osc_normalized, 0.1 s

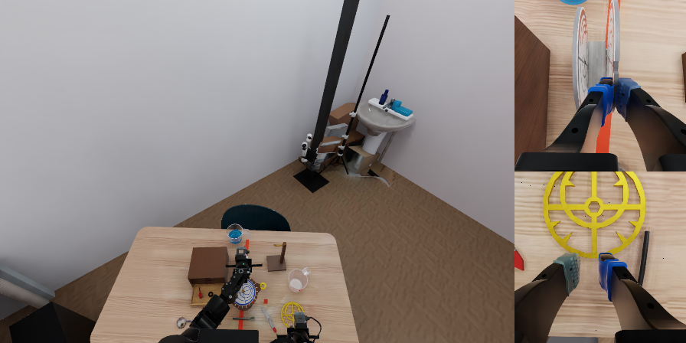R 152 -234 46, 50 1 -86, 1 -100 -1, 18. L 414 -4 111, 64 3 -77, 5 -100 0, 4. Camera -54 -70 1204, 71 1 -71, 2 -100 1

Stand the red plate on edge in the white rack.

[0.000, 0.000, 0.000, 0.000, 0.000, 0.000, 0.64, 0.000, 0.001, -0.012, 0.000, 0.000, 0.000, 1.00]
